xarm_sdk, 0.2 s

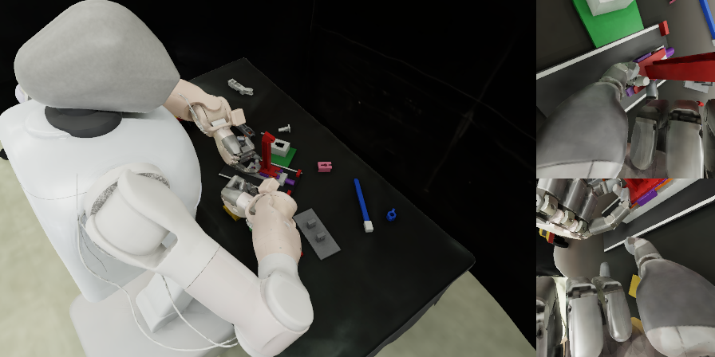R 305 -20 77, 56 77 -29, 80 -60 -5, 41, tips -49 -72 200, -45 -121 199, -22 -78 97, -3 -80 91, 16 -85 80. L 408 28 59, 71 -48 -52, -55 -84 2, 22, tips -42 81 194, -41 111 194, -25 78 97, -3 80 93, 15 86 83. Camera -18 -594 950, 36 49 -79, 80 -61 -1
right.set_servo_cartesian([305.1, -20.5, 76.9, -169.6, -72.6, 42.9])
right.set_gripper_position(363)
right.move_thumb(-49.4, -72.1, 200.4)
right.move_index(-45.2, -120.9, 199.4)
right.move_middle(-21.8, -78.3, 97.3)
right.move_ring(-2.6, -79.6, 90.7)
right.move_little(15.7, -85.5, 80.2)
left.set_servo_cartesian([407.9, 28.3, 58.6, 177.4, -58.4, -30.9])
left.set_gripper_position(190)
left.move_thumb(-42.2, 80.9, 194.3)
left.move_index(-40.9, 111.2, 194.4)
left.move_middle(-24.6, 78.4, 97.4)
left.move_ring(-2.9, 80.1, 93.4)
left.move_little(15.0, 85.5, 82.9)

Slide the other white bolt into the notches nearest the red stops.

right.set_servo_cartesian([305.3, -20.5, 77.0, -169.5, -72.6, 42.7])
right.set_gripper_position(383)
right.move_thumb(-49.3, -72.2, 200.4)
right.move_index(-45.1, -120.5, 199.3)
left.set_servo_cartesian([404.7, 30.9, 60.6, 177.4, -58.3, -31.0])
left.set_gripper_position(211)
left.move_thumb(-41.8, 81.8, 193.9)
left.move_index(-40.7, 110.4, 194.0)
